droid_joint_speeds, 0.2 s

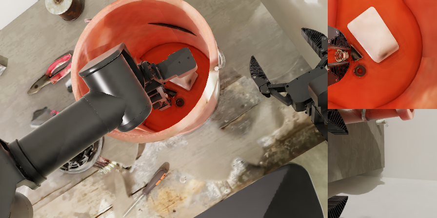R joints 21 -8 -4 -138 -8 38 6, 477 -221 148, 95 15 -27, 16 -99 1, 105. L joints 85 165 66 -83 59 62 -31, 477 69 28, 1 -2 -100, -99 -12 -1, 23. Camera 284 -104 855, 19 21 -96, -30 -92 -26

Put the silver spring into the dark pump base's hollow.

[0.00, 0.00, 0.00, 0.00, 0.00, 0.00, 0.00, 0.00, -0.33, -0.10, 0.09, -0.26, 0.12, 0.19, -0.13, 1.00]
